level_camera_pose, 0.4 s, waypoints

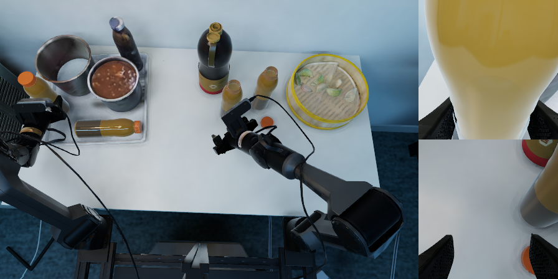R 54 789 289, -38 78 50, 80 0 61, 68. L -504 808 401, -1 34 94, 100 -2 2, 58. Camera 895, 1 95 32, 100 -1 0
R513697322462578550580500561068 L374702350499534594600498502058

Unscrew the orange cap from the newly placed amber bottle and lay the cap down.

L374693350499534594600499501020
